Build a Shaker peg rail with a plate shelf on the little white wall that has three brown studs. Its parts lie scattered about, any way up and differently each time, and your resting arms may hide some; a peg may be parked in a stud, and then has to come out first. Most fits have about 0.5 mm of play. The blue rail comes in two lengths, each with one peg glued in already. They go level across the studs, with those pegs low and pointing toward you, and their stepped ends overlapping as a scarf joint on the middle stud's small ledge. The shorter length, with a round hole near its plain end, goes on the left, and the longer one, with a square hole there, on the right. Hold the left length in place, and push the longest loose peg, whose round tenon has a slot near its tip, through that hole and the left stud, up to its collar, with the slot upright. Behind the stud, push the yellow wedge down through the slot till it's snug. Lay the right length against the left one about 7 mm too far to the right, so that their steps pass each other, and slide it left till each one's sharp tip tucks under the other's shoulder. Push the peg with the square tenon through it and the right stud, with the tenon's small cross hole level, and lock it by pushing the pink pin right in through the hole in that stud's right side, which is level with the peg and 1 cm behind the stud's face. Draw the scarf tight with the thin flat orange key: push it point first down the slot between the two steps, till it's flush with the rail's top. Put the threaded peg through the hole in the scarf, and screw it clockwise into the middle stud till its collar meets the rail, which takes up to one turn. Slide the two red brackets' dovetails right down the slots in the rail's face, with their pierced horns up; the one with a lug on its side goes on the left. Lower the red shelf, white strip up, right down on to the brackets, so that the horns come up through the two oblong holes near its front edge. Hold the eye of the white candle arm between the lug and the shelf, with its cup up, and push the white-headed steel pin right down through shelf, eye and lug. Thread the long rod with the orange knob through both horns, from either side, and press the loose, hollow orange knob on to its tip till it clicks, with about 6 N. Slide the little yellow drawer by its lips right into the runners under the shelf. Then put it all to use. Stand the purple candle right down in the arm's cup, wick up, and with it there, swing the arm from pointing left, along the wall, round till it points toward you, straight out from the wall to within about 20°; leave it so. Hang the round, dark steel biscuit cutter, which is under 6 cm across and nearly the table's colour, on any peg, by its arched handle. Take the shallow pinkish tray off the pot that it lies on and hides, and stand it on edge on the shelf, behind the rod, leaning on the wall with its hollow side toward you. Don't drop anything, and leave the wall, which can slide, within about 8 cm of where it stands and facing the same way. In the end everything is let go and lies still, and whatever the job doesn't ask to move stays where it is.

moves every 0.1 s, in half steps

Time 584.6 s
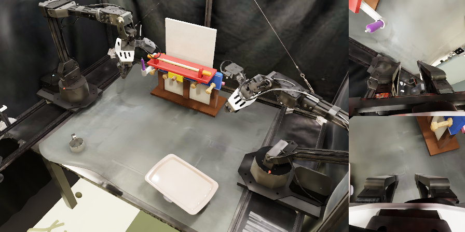C543 R546663437460580544429504429029 L449649475487599501522504403041

L436540407503564527500
L436540407504564528500
L434536409503562527500
L429538412504562528500
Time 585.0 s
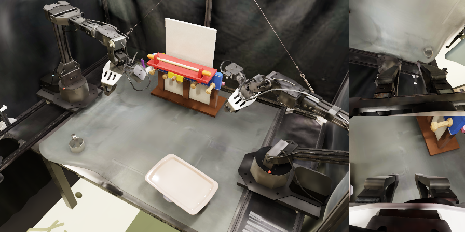C543 R546663437460580544429504429029 L436658455472595514477508403041

L423540415504562528500
L421540418503562527500
L421542418504558525500
L422548416506556527500
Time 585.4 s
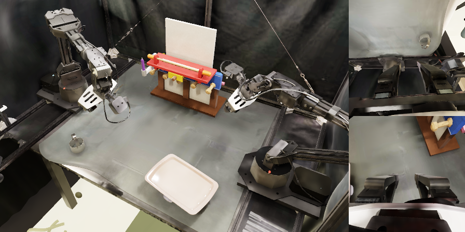C543 R546663437460580544429504429029 L423666440465589529443504418041

L429556417505548524500
L435562420507544522500
L450564430507534519500
L457564440507528517500
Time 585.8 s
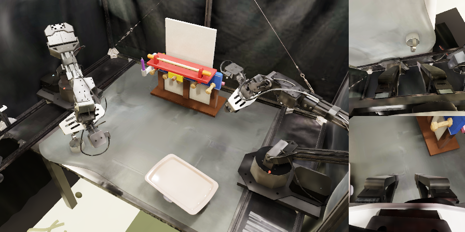C543 R546663437460580544429504429029 L412679426463582543424500435041

L470560459505520512500
L476558476505514510500
L483544492502506507500
L487532502
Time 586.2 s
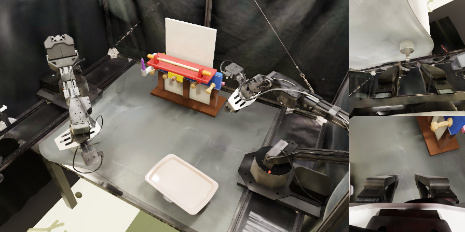C543 R546663437460580544429504429029 L408689422463579549419499441041

L492516506
L493504507
L495498506
L496496504
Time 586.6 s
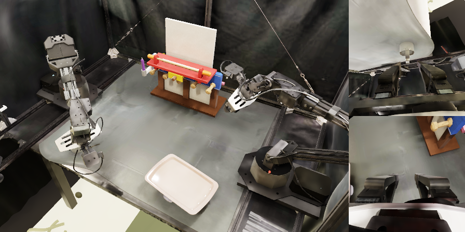C543 R546663437460580544429504429029 L408691422463579548420498441041

L496496504
L496496504
L497494503
L497494500
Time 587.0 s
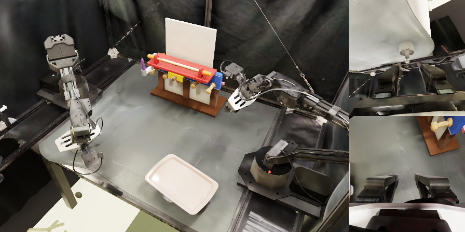C543 R546663437460580544429504429029 L407691422462578549419498441041

L500494500
L500494500
L501494499
L501494499
L501496499
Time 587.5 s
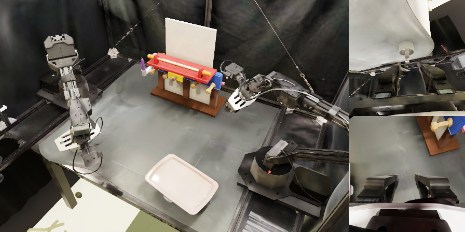C543 R546663437460580544429504429029 L407690422462579549419497441041

hold
hold
hold
L500504503499502499490
L497508506500502500490
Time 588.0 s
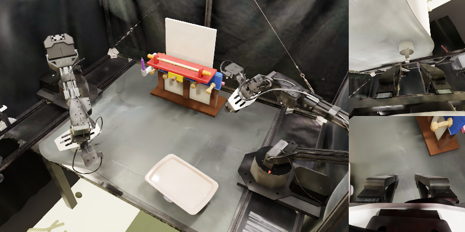C543 R546663437460580544429504429029 L407690423462579548419497441036

L496512510500502500493
L495516512
L495516512501504499500
L495516512
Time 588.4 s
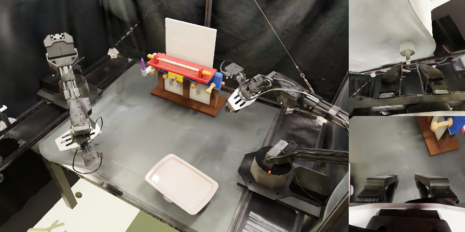C543 R546663437460580544429504429029 L407692424463579549419497442032

L493516510
L493518507
L495514506
L495516506
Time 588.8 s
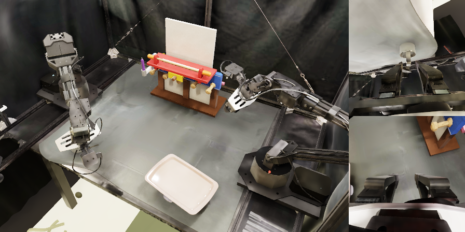C543 R546663437460580544429504429029 L406695425463579549418497442032

L493516507
L496514507
L495514509
L493516507
